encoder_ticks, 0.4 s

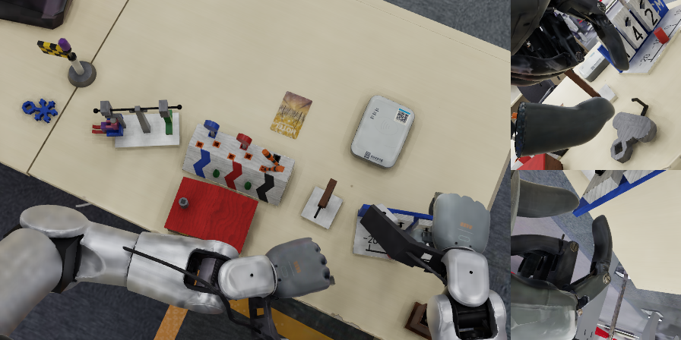R joints -33 -16 40 -79 53 24 19, 484 -155 114, -2 1 -100, 87 50 -2, 16, tips -40 152 33, -11 166 83, -19 121 31, -40 123 35, -59 115 34. L joints -36 11 -78 -92 -46 -26 29, 296 -18 82, 20 5 -98, -65 76 -10, 33, tips 44 -119 89, 41 -157 121, 16 -111 61, -1 -116 67, -23 -112 66. Camera 140 -5 1228, 25 13 -96, 47 -88 0
1677,1870,2504,1154,2654,2317,2265,16,-40,152,33,-11,166,83,-19,121,31,-40,123,35,-59,115,34,1640,2173,1164,997,1526,1748,2379,33,44,-119,89,41,-157,121,16,-111,61,-1,-116,67,-23,-112,66

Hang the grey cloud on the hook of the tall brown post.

1677,1870,2504,1154,2654,2318,2265,19,-40,152,33,-11,165,83,-19,121,31,-40,123,35,-59,115,34,1699,2150,1196,1058,1425,1778,2334,39,44,-119,89,41,-157,120,16,-111,61,-1,-116,67,-23,-112,66
